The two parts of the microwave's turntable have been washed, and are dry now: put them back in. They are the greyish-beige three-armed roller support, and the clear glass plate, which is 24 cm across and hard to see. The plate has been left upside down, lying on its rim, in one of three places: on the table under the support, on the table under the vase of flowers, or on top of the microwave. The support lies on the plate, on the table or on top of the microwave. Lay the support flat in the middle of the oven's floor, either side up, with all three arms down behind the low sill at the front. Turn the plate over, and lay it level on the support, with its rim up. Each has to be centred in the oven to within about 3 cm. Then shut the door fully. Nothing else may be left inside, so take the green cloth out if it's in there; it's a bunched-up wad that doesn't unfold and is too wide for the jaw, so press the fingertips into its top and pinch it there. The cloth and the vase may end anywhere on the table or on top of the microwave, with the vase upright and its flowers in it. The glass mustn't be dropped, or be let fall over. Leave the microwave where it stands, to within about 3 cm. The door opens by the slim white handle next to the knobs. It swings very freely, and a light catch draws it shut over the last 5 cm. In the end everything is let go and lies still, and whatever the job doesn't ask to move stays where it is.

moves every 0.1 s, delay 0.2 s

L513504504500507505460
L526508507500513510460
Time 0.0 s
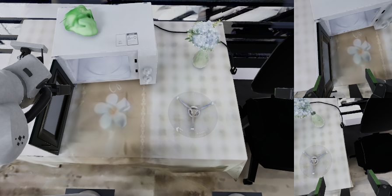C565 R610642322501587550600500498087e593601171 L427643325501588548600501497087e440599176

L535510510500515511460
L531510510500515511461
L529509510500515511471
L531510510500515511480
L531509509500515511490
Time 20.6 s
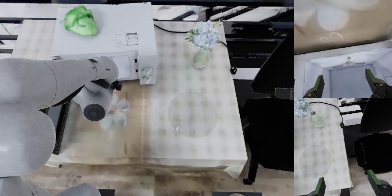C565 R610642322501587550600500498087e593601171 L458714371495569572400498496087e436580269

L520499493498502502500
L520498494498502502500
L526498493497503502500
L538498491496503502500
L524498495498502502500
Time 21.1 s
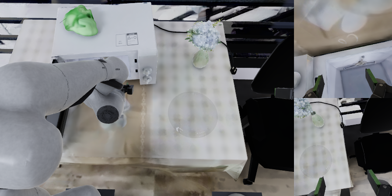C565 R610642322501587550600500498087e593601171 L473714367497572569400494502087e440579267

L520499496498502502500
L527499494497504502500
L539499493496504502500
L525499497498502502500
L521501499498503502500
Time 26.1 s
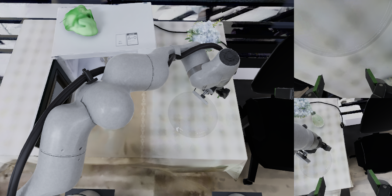C565 R610642322501587550600500498087e593601171 L580727365512598513425500566087e470626306

hold
hold
L501512500
L501521500
L502521501
L502515502
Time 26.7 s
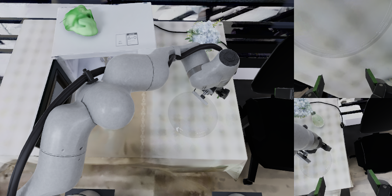C565 R610642322501587550600500498087e593601171 L579733364512599513425500566087e471628306

L501510502
L501513501
L501512501
L500508502
L500506501
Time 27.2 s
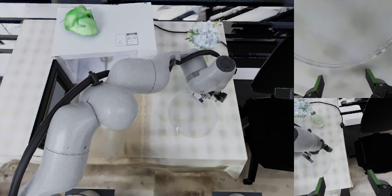C565 R610642322501587550600500498087e593601171 L580738364512598513425500566087e472632307

L501507501
L501507501e499510503
L501507502e499510503
L500504501
L499504500
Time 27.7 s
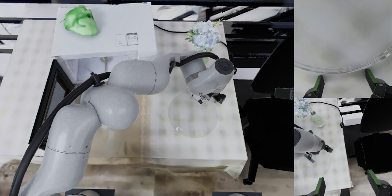C565 R610642322501587550600500498087e593601171 L580741365512598513425500566087e472634308

L499504500
L499504500
L499504500
L499504500
L499504500
L499504500
L499504500
L499504500
L499504500
L499504500
L499504500
L497502498
L496500496
L493500493
L491500492
L490500491
L490500490
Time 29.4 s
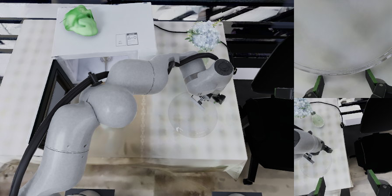C565 R610642322501587550600500498087e593601171 L578741363512598513425500566087e470632308

L488500487
L487500486
L485500485
L485500485
L485500485
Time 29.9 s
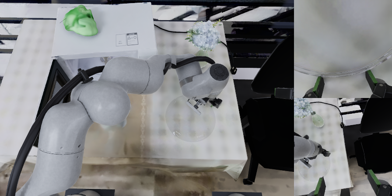C565 R610642322501587550600500498087e593601171 L573741357512598513425500566087e466627308

L485500485
L485500484
L485499484
L485499484
L486499485
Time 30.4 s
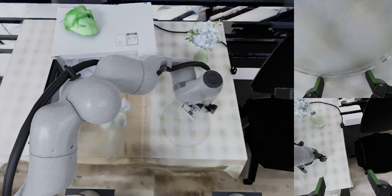C565 R610642322501587550600500498087e593601171 L566741350512598513425500566087e461621307

L486499486
L486499486
L485499485
L485499485
L486499485
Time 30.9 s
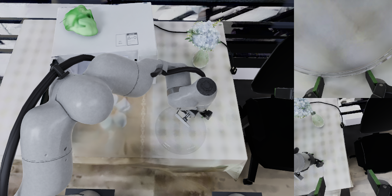C565 R610642322501587550600500498087e593601171 L560741343512598513425500566087e457616305

L486499485
L486499485
L485499485
L486499486
L486498486
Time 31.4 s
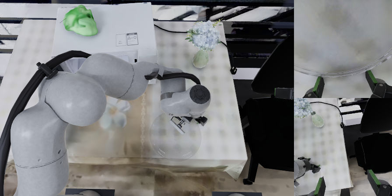C565 R610642322501587550600500498087e593601171 L553741335512598513425500566087e453610303

L486498485
L485498485
L487499487
L489499489
L491499491
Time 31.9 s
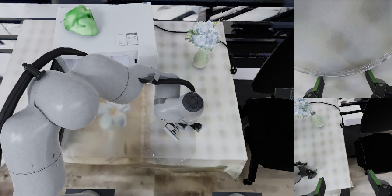C565 R610642322501587550600500498087e593601171 L547741328512598513425500566087e450606300

L494499494
L495499495
L495499495
L494499494
L493499494
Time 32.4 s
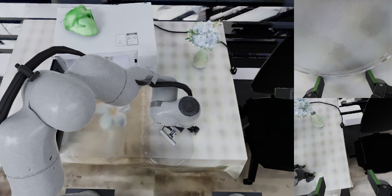C565 R610642322501587550600500498087e593601171 L544741325512598513425500566087e449603299

L494499494
L495499495
L497499497
L499499500
hold
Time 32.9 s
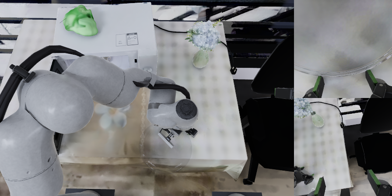C565 R610642322501587550600500498087e593601171 L542740323512598513425500566087e448600296

hold
L501482501
L503464503
L502453498502495499500
L502457488504490498500
L502469478506485496500
L501475478508483495500
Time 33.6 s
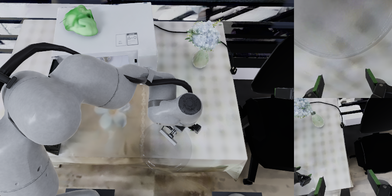C565 R610642322501587550600500498087e593601171 L544725322513598517420500561087e446592287

L500479478508483495500
L501479478508483495500
L502479479508483494500e516479442
L501481478509483494500
L499485479509483493500
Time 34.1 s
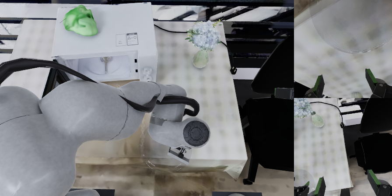C565 R610642322501587550600500498087e593601171 L545713311513593535405501532087e452579263

L500487480509484493500
L499491481509485492500
L498493482509485492500
L498496483510485491500
L498498484511486491500
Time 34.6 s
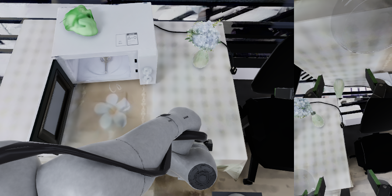C565 R610642322501587550600500498087e593601171 L544707301512584553401511504087e458575237

L497502485512487491500
L496504485511487490500
L497505485511487489500e510506478
L497505485511487489500e511509472
L498506483511488488500
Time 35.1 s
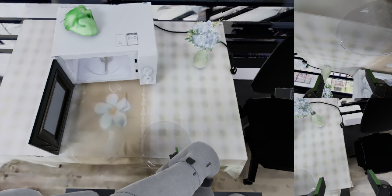C565 R610642322501587550600500498087e593601171 L541709292508568573407532481087e463579218

L498507483511489488500
L497509481511490487500
L497509480511490486500
L497508481510492485500
L498508480510492485500
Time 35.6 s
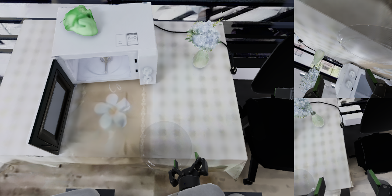C565 R610642322501587550600500498087e593601171 L539713284507552585420554473087e467587201

L497509479510493484500
L497509479510493484500
L496511479510494484500
L494512479510494484500
L492515481510494484500
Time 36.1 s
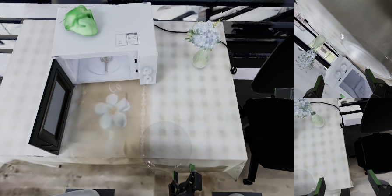C565 R610642322501587550600500498087e593601171 L536718274507534594443579476087e468601181

L489516481509495483500
L487518482508495483500e488539470
L485519482508496483500e486540473
L485519484508496484500
L487517486507497486500
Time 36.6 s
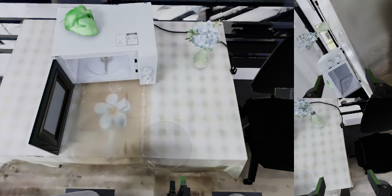C565 R610642322501587550600500498087e593601171 L530726266505516599472595487087e464618167

L490513489505497489500
L496507494502499494500
L496506494502499495500
L495505494502499494500
L495507493503499495500
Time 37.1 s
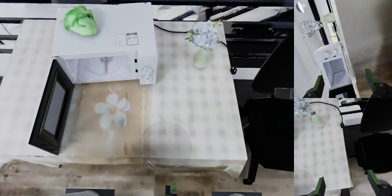C565 R610642322501587550600500498087e593601171 L525732262504506600489599494087e461631161

L496507493502500496500
L497505494502499496500
L497504495502499495500
L497505495502499495500
L497505495501500497500
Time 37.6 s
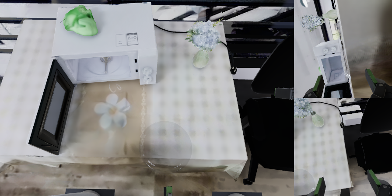C565 R610642322501587550600500498087e593601171 L522735260502501600497600499087e460635159

L499502496
L501501497
L501500498
L501500498
L501500498
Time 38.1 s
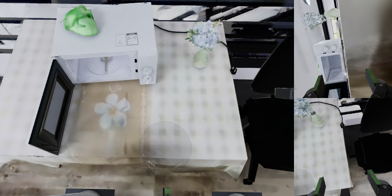C565 R610642322501587550600500498087e593601171 L521736259502500600500600500087e459637158

L501500498
L501500498
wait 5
L500500512500500500462
L501500524500500500462
L501501530500500500466
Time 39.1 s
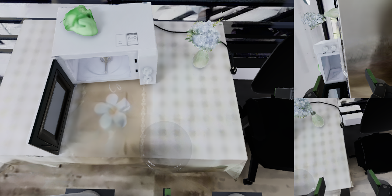C565 R610642322501587550600500498087e593601171 L521736259502500600500600500084e460638158

L501502526499500500476
L501501519499500500485
L501500518500501500495
L501501511e501507499
L501502509
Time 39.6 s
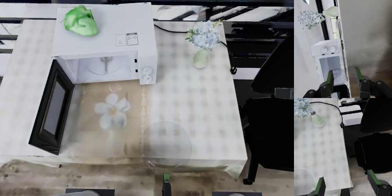C565 R610642322501587550600500498087e593601171 L521736272502500600500600500050e462641159

L500501509
L500500511
L500501507
L501501505
L501501506
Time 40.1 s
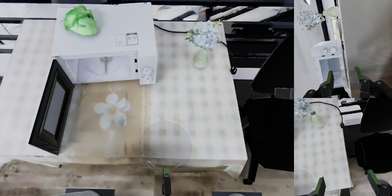C565 R610642322501587550600500498087e593601171 L521736276502500600500600500050e463644158

L500501509
L500501509
L500501506
L501501503
L500501502
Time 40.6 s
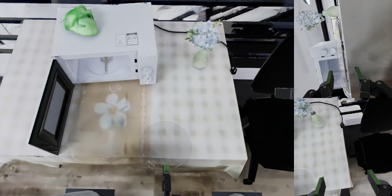C565 R610642322501587550600500498087e593601171 L521736279502500600500600500050e464645159

hold
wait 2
L500501501499500500460
L500501501499500500460
L500500500500500500460
L499500499500500500463
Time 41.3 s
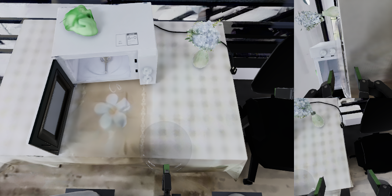C565 R610642322501587550600500498087e593601171 L522736280502500600500600500031e465645159

L499500499500499500473
L500501499500500500481
L500501499500500500481
L500501500500500500481
hold
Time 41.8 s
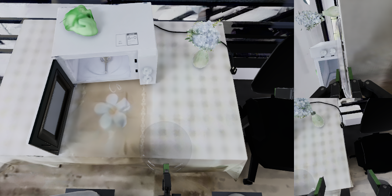C565 R610642322501587550600500498087e593601171 L522736280502500600500600500018e464644159

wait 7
L500494500
L500486500
L500474499
L499464498
L499460498
L499460499
L499460499
L499460498501500500485
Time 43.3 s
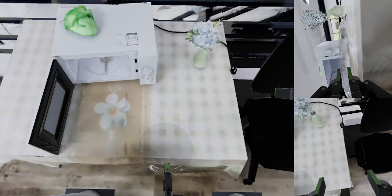C565 R610642322501587550600500498087e593601171 L522722279502501600500600499015e460635159

L499473499501500500486
L498483502502500500486e490496499
L499493503503500500486e496505497
L499493503
L499491501
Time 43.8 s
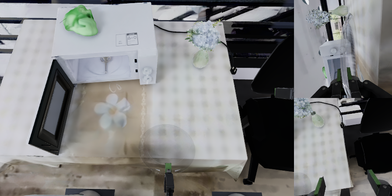C565 R610642322501587550600500498087e593601171 L522714278502502600500600498014e455627160

L498491501
L499494501
L499497501
L500498501
hold
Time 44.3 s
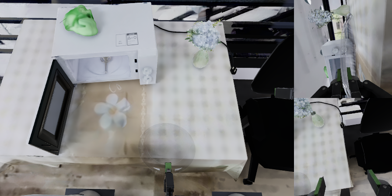C565 R610642322501587550600500498087e593601171 L521713278502500600500600500014e454628160

hold
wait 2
L509490514493501505490
L517480527487502511490
L520474537483502513490
L519476535484502513490
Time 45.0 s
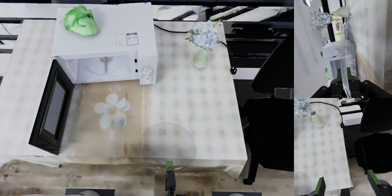C565 R610642322501587550600500498087e593601171 L526707285503511599490599489014e457621164

L523477530485504512490
L522476530485504512490
L519477532485503513490
L521478531485504512490
L521478528486504512490
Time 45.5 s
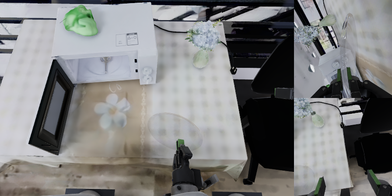C565 R610642322501587550600500498087e593601171 L534697300503536593469589466014e463602179

L519480525486505513490
L515482521486505513490
L514483520486506512490
L510486517487506513490
L508488513488507513490
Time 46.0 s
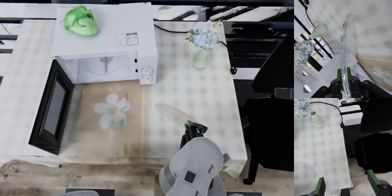C565 R610642322501587550600500498087e593601171 L541687315498561579445565448014e463582208

L506490508488508513490
L504492507488509512490
L500495505488509512490
L498496503489509512490
L496498501489510512490
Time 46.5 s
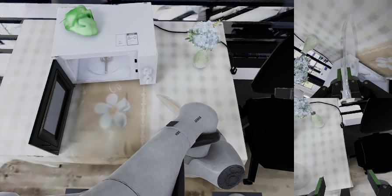C565 R610642322501587550600500498087e593601171 L541684320492576565424537447014e458575226

L496499500490510512490
L494500499490510512490
L492501499491510513490
L490501499491511513490
L488502500492511513490
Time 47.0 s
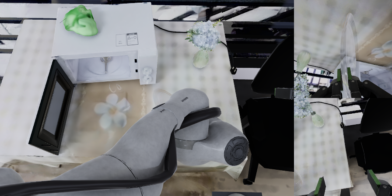C565 R610642322501587550600500498087e593601171 L535686320482583553409507458014e456574233

L486504500494510514490
L485504499495510514490
L484505499497510515490
L482505501498510515490
L479508501499510516490
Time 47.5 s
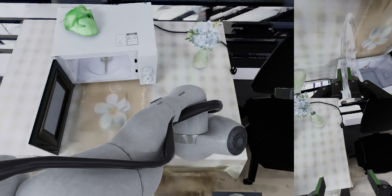C565 R610642322501587550600500498087e593601171 L524690320468581549406477476014e456574237

L479509500499510515490
L477508501500510515490
L476508501501510516490
L474510503500509516490
L474511505499508516490
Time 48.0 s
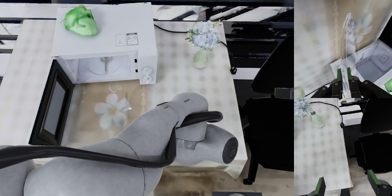C565 R610642322501587550600500498087e593601171 L510695320453570555415448493014e457575242

L472511507498507516490
L472510507499507517490
L484507504499505510490
L484507505499504509490
L478507507498505512490
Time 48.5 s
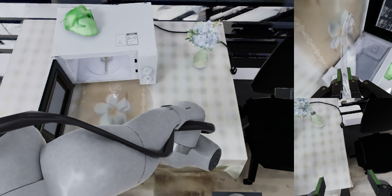C565 R610642322501587550600500498087e593601171 L496701322443558558430428502014e457576250

L478507506499503511490
L481511507497503510490
L478507510497504513490
L478507508499503512490e504506517
L479511507498502510490e504508518
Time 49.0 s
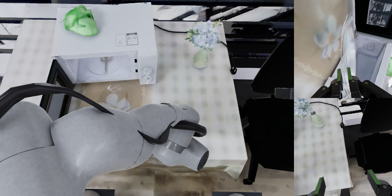C565 R610642322501587550600500498087e593601171 L483704326435546560449415510014e457579260

L480506508498503511490
L477507507498503512490
L488507505498501506490
L493502504499501504490
L493500503499502505490
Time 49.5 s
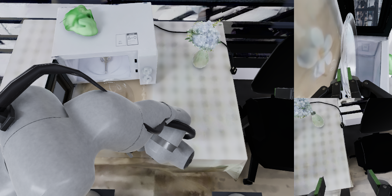C565 R610642322501587550600500498087e593601171 L472709329430537561465408516014e458583270

L488502503499502506490
L492505502499501504490
L496502503500500503490
L496500502500501503490
L495501501499501503490
